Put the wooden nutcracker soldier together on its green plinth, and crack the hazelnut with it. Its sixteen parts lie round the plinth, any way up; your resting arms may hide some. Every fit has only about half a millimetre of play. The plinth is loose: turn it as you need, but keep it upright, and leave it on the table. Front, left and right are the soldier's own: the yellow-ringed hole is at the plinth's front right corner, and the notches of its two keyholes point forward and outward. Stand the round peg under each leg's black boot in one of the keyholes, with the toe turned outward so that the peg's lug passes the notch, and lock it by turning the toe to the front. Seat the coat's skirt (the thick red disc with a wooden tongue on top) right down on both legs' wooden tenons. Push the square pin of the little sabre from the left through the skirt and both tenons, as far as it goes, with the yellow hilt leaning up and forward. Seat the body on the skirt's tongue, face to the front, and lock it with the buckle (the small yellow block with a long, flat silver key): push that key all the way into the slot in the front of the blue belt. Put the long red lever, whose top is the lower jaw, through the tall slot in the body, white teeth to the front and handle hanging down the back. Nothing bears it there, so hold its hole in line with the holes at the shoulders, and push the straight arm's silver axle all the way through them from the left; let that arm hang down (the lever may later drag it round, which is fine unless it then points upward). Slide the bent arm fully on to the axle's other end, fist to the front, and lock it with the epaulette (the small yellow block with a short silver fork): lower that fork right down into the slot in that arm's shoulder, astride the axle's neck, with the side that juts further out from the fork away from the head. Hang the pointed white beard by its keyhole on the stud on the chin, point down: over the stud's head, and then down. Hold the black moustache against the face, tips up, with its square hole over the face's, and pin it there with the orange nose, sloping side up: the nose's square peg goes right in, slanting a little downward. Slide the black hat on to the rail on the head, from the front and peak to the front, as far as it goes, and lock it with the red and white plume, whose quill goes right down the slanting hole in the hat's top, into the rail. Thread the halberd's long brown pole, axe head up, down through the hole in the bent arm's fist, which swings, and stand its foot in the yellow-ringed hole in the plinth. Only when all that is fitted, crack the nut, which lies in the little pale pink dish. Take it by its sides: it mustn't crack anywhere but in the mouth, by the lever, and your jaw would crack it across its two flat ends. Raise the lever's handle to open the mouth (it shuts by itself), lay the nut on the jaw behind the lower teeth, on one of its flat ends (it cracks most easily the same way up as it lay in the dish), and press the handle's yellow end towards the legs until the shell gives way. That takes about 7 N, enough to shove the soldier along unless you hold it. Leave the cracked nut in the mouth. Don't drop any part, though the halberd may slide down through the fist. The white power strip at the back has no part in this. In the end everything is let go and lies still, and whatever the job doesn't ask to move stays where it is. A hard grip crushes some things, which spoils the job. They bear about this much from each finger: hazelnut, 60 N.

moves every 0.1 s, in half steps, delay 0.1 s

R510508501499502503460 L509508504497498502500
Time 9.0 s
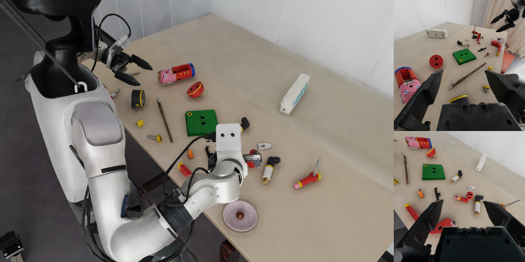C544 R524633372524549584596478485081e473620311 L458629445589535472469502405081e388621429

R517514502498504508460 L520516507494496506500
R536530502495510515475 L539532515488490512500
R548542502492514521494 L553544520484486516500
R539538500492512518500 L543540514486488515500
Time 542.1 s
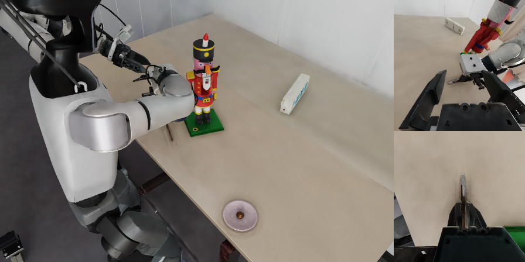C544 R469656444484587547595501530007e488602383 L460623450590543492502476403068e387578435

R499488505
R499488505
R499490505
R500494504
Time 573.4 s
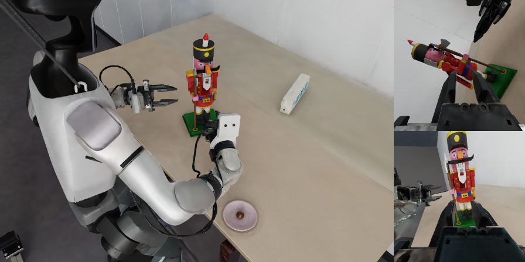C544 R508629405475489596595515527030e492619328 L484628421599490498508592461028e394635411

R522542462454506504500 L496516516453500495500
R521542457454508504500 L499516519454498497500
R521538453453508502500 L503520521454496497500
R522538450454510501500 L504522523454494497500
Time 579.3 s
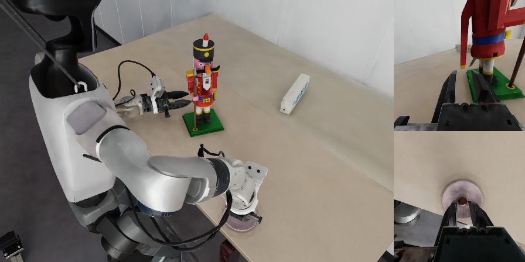C544 R525657344513596524588500452018e489584314 L492643438596499528528520406028e406640407

R497500506501498502492
R497500506501498502492
R499500505501498502493
R499500503
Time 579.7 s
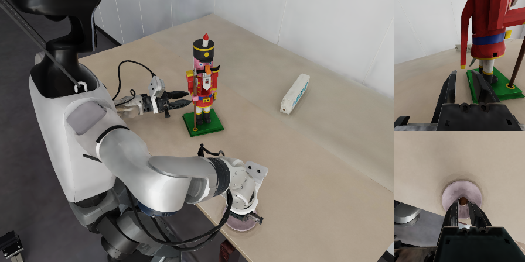C544 R525657344512596524588501452018e489584314 L492643438596499528528520406028e406640407

hold
hold
hold
hold
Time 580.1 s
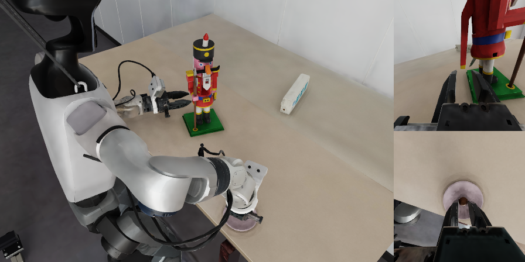C544 R525657345511596525588502453018e489584314 L492643438596499528528520406028e406640407

R501496502
R501490502
R500480500
R502468499
R503462512505498497490
R501462525511496498490
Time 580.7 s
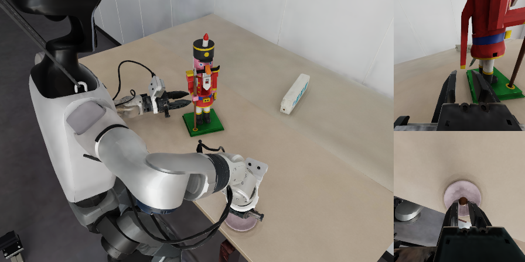C544 R525654345512596524588501453018e488583314 L492643438596499528528520406028e406640407

R502466552518490499490
R505466571524486498490
R504476555519490496490
R502478555519490496490
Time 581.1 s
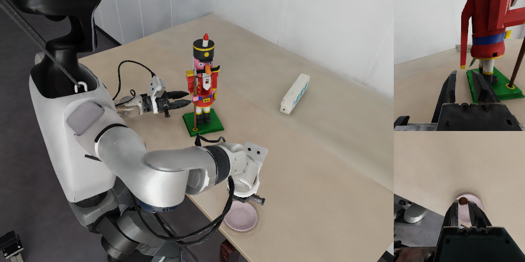C544 R525648354510593535591505460017e489583315 L492643438596499528528520406028e406640407

R500476567523486496490
R500474572524484498490
R498470573526482497490
R498466575525482495490
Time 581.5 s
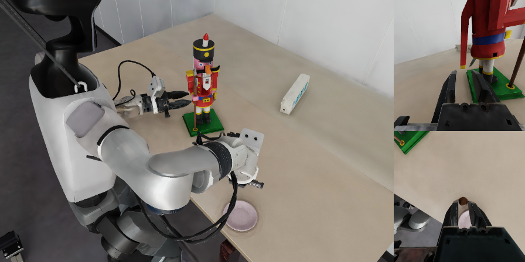C544 R524645366506587548595510469017e491585316 L492643438596499528528520406028e406640407

R502466566522484494490
R497462567522484494490
R494460569524482493490
R493462564522482494490
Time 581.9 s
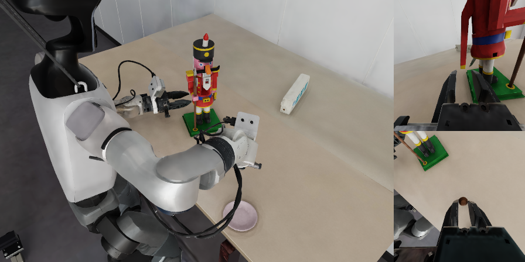C544 R523641376503581559597512480017e493588317 L492643438596499528528520406028e406640407

R487452573525478492490
R482444580529474490490
R474434587532470491490
R468430588532470491490
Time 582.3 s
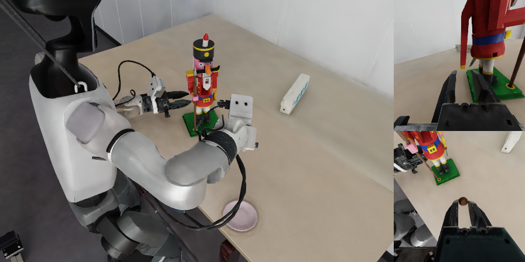C544 R519632391494569572599510498017e496592321 L492643438596499528528520406028e406640407

R464428581532470491490
R460426579531468489490e520524535
R457428569526468489490e518520536
R459432561524472490490
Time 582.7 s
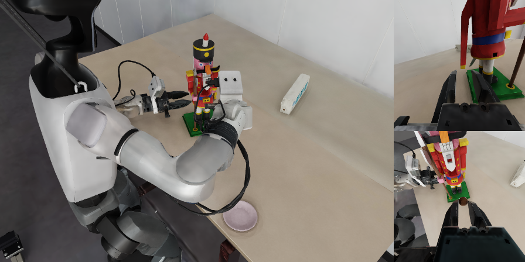C544 R512621405481555581598505519017e499595326 L492643438596499528528520406028e406640407

R471446542518480492490
R476460530515484494490
R488472516510492494490
R496480509507496496490
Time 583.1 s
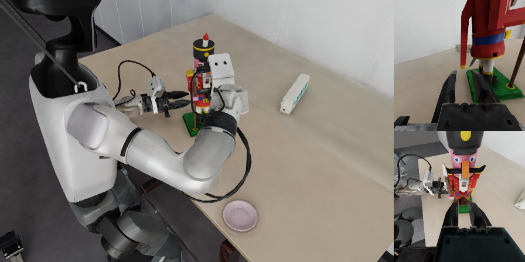C544 R507616411475550583596501529017e501597330 L492643438596499528528520406028e406640407

R500484504
R500486504
R500486504
R500486504
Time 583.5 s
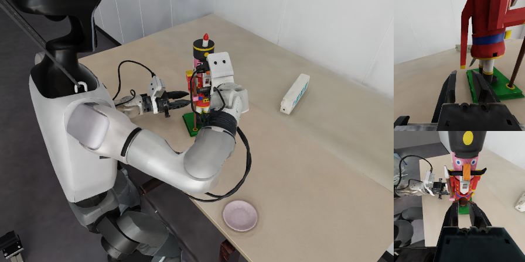C544 R507615411474549583596500530017e501597330 L492643438596499528528520406028e406640407

R499488503
R499492503
hold
hold
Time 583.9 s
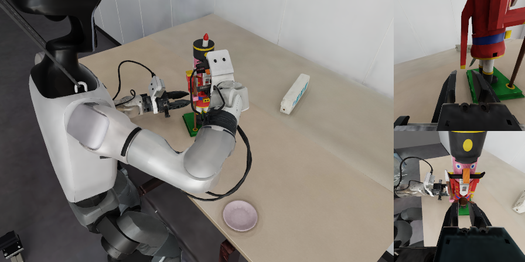C544 R507614411474549584595499530017e501597331 L492643438596499528528520406028e406640407

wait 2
L505498501
L511498503500498500500
L519498505
L521500508498496501500
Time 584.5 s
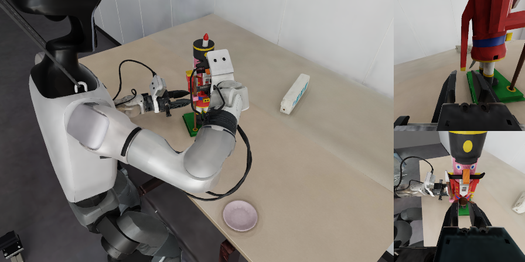C544 R507614411475549584595499530017e501597331 L494643438596499528528519406028e408640407

L518500508
L516504507
L516504507
L516502507
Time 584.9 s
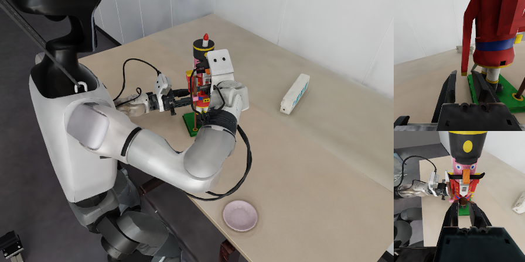C544 R507614411475548584595499530018e501597331 L497642439596499529529518406028e411641408

L509502504
L507504505
L509502504
L506500503
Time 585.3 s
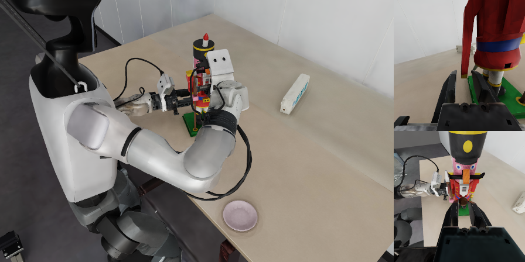C544 R507614411474548584595499530018e501597331 L499643440596499529529518406028e413641409

hold
L501500502500498500472
L501500502500498500472
L501500502503498501485
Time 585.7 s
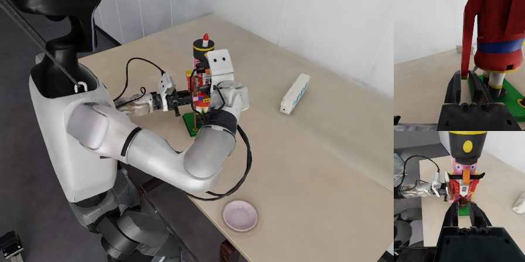C544 R507614411474548584595499530018e501597331 L499643440595499530529518406013e413641409

L501500502503500501490
L501502502500500500490
L500502500500500500490
hold
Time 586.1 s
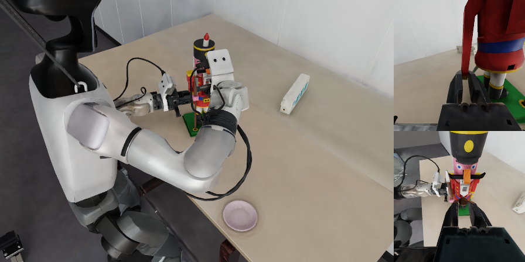C544 R507614411475548584595499530018e501597331 L500642440595499530530519406011e414641409

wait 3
L497498506506500503490
L495494512515500505490
L494486522528500509490
L493480527537500511490
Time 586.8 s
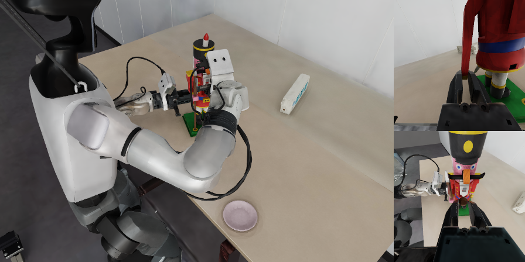C544 R507614411475548584595499530018e501597331 L499642441595499530529524408011e413641411

L490474531540500514490
L489472532542498513490
L490470531542498513490
L492468530543498514490
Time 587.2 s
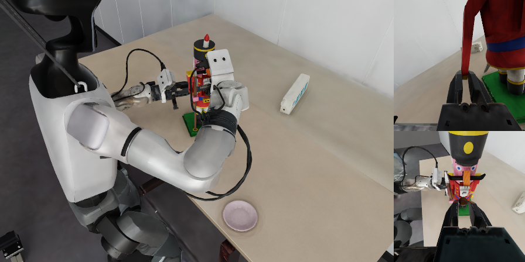C544 R507614411475548584595499530018e501597331 L498638446596499529526547416011e412639416

L491466528543500514490
L490464527543498514490
L491462524542498513490
L493460523542498513490
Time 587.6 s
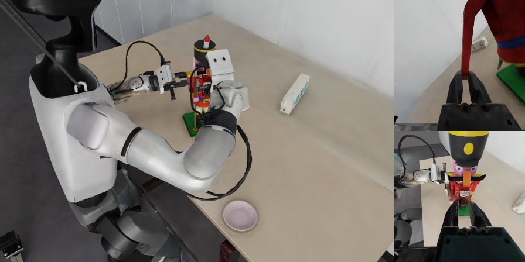C544 R507614411475548584595499530018e501597331 L496632451596499529522569431011e410637422

L494466517537500511490
L495472515530498508490
L496484509516498504490
L497490506508498502490
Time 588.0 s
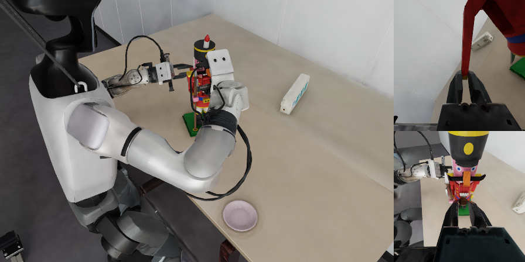C544 R507614411475548584595499530018e501597331 L496627454596498529517583447011e410635426

L499496505
L499496505
L499496505
L499496505
L499498505
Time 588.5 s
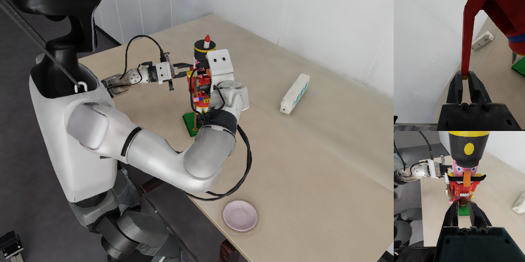C544 R507614411475548584595499530018e501597331 L496627454596499529517583447011e410635426

L499498505
L498498504
hold
hold
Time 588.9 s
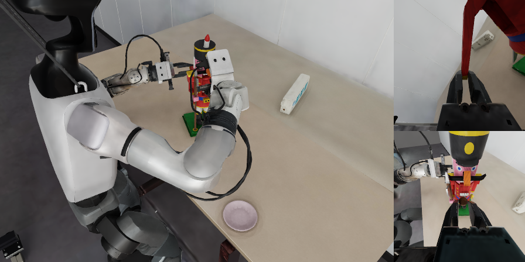C544 R507614411475548584595499530018e501597331 L495626454596499529517584448011e410635426

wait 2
R500500504
R499500510
R498502517
R500504521
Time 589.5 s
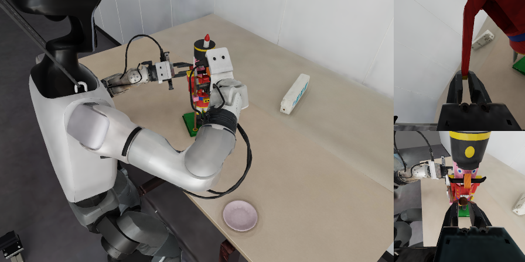C544 R507613413474548584595498530018e502597332 L495626454596499529517584448011e410635426

R500506521
R502508520
R504510514
R503510512
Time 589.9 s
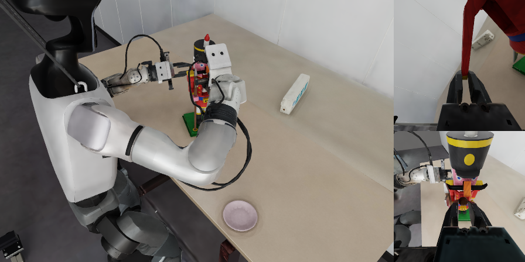C544 R506613417473547584595499531018e503598335 L495626454596499529517584448011e410635426

R503510512
R501508513
R502510511
R504510507
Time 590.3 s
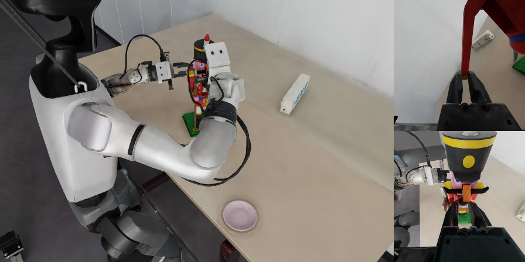C544 R505613420473547584595500530018e504598338 L495626454596499529517584448011e410635426

R504508502
R503506501
R502506499
R502504499
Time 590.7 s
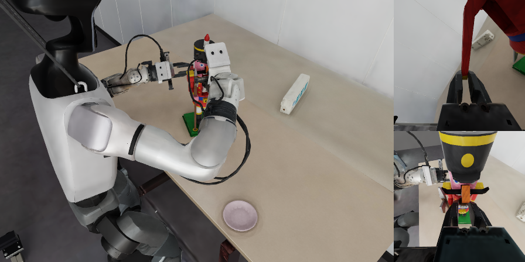C544 R506614420474548584595500530018e504599338 L495626454596499529517584448011e410635426

R502506499
R502504499
hold
hold
hold
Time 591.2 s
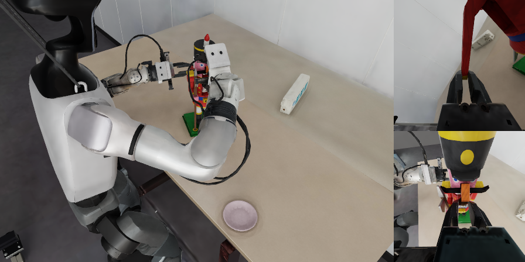C544 R506614420474548584595499530018e504599338 L495626454596499529517584448011e410635426

hold
R501500502
R499502503499500503490
R498504504
R499506505499502503490
R499504505
R498504504
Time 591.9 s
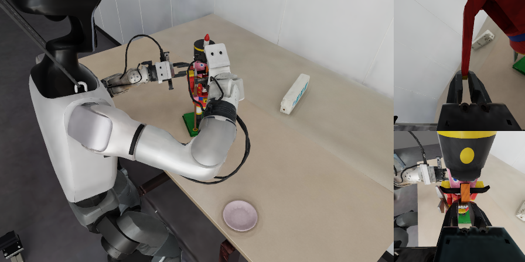C544 R506615421475549584596499529018e504599339 L495626454596499529517584448011e410635426

R498502504
hold
hold
hold
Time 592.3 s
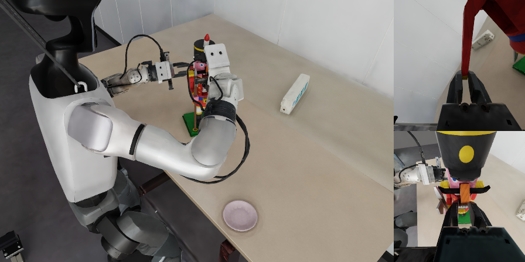C544 R506615421475549584596499529018e504599339 L495626454596499529517584448011e410635426

hold
R498500501499500503514
R498500501499500503514
R499500498499500503510
hold
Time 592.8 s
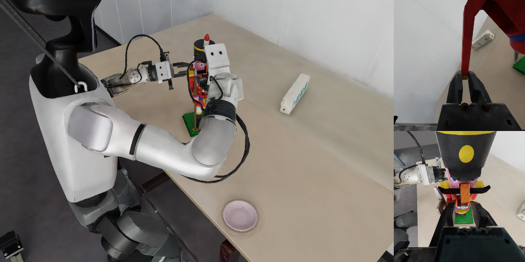C544 R506615421475549584596500529029e504599339 L495626454596499529517584448011e410635426

hold
hold
hold
R502498496
R503498494
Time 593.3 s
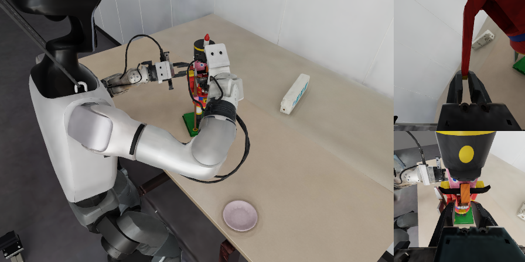C544 R506615421475549584596501529030e504599339 L495626454596499529517584448011e410635426

R502494487
R503490485
R501488486
R499488487
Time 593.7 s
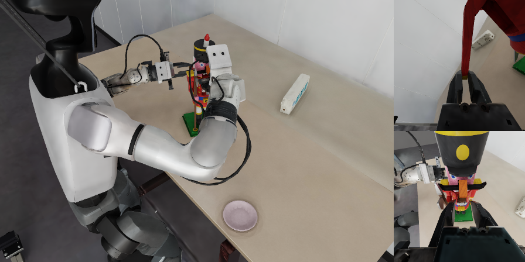C544 R507614418475549583596501528030e503598337 L495626454596499529517584448011e410635426

R499488487
R501488486
R500490488
R499494494
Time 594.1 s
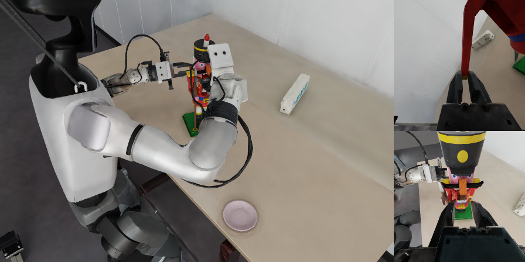C544 R508613416475549583596501528030e503597336 L495626454596499529517584448011e410635426

R496496498
R497496499
hold
hold
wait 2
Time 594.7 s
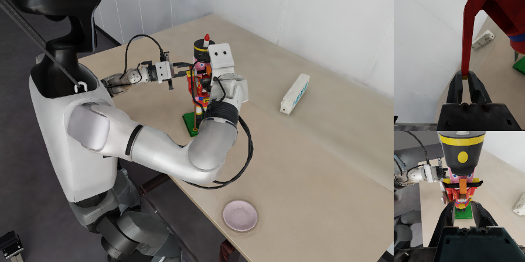C544 R507612416475549583596501528030e503597335 L495626454596499529517584448011e410635426

hold
hold
R508498491501500502470
R516496479501502502470
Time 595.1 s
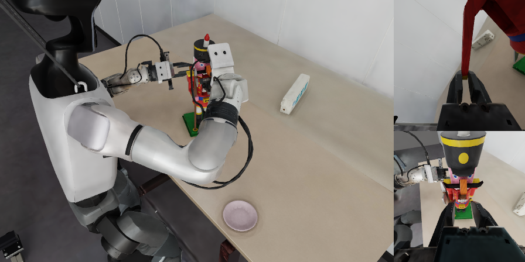C544 R507612415474549583596501529016e503597334 L495626454596499529517584448011e410635426

R529506467504504507484
R536516458504506511500
R524542477508506514500
R508554498507506512500
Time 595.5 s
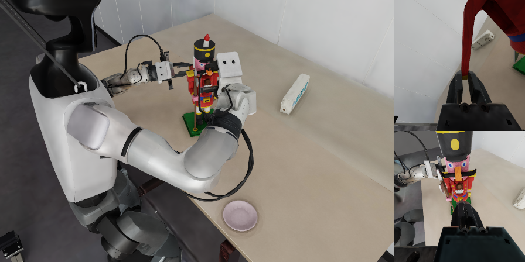C544 R511615410474546585596507526000e501598331 L495626454596499529517584448011e410635426

R500542507507504508500
R496536514
R489538518501502502500
R486538520
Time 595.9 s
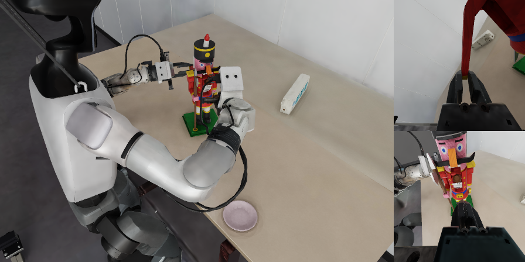C544 R511622411473541587596511525000e500603330 L495626454596499529517584448011e410635426

R488534516498502501500
R491528512
R492524509498500501500
R492520509
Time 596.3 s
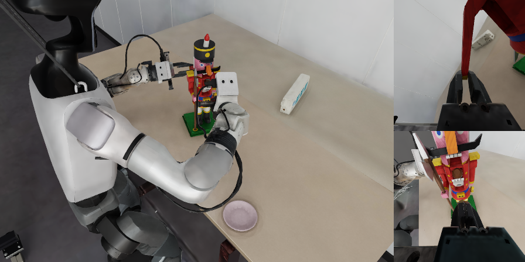C544 R509627414473540588596512524000e500606332 L495626454596499529517584448011e410635426

R492520509
R493520508
R493520508498502501500
R492518507
